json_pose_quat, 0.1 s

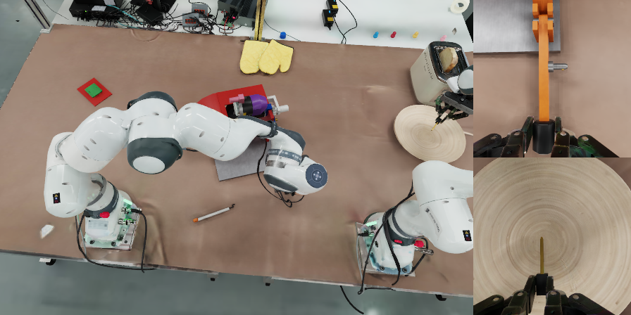R 483 -794 93, -14 2 -99, 58 81 -6, 14. L 130 -150 33, 23 9 -97, 31 -95 -1, 26. Camera -283 28 1110, 44 3 -90, 9 -100 1
{"right": {"position": [0.483, -0.794, 0.093], "rotation": [0.070, -0.308, -0.949, 0.010], "gripper": 0.014}, "left": {"position": [0.130, -0.150, 0.033], "rotation": [0.024, -0.980, -0.155, -0.123], "gripper": 0.026}}

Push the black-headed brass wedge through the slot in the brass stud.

{"right": {"position": [0.478, -0.792, 0.100], "rotation": [0.080, -0.301, -0.950, -0.006], "gripper": 0.000}, "left": {"gripper": 0.000}}
